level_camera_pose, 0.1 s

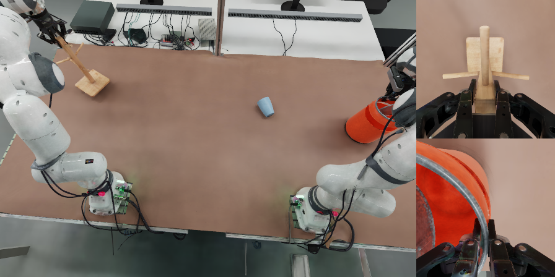R 938 873 613, -1 100 2, 5 -2 100, 6. L -738 744 852, -1 100 0, 54 1 84, 26. Camera 1097, 1 92 40, 100 -1 0
R735718403499600502505498600006 L316686463499600500554501584026

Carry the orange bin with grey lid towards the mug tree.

R735718403499600500505500600000 L316686463500600500554501584000
